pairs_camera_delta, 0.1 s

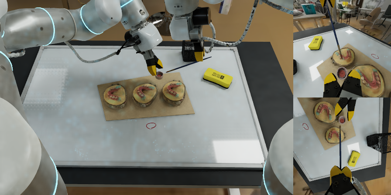R 188 -130 961, 22 68 70, 27 -74 62, 3. L 49 -95 1075, 50 80 32, -63 60 -50, 30. Camera 838, 0 -64 -77

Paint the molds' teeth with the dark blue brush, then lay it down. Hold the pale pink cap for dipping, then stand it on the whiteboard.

R: position x=-7 y=+3 z=+7 rotation rx=+0.0 ry=+0.9 rz=+1.1 grip=-3 | L: grip=-30
